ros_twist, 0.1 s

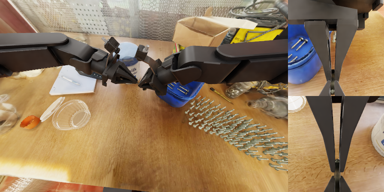R 424 44 149, 13 71 -69, 98 -18 0, 4. L 429 71 165, -16 -91 -39, -99 17 0, 4. Base. Camera 218 26 410, 52 2 -85, 6 -100 1

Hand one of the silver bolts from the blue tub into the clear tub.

right_twist: {linear: {x: 0.000, y: 0.000, z: 0.000}, angular: {x: 0.00, y: 0.00, z: 0.00}}
right_gripper: {position: 0.020}
left_twist: {linear: {x: 0.000, y: 0.000, z: 0.000}, angular: {x: 0.00, y: 0.00, z: 0.00}}
left_gripper: {position: 0.000}
cmd_vel: {linear: {x: 0.000, y: 0.000}, angular: {z: 0.00}}
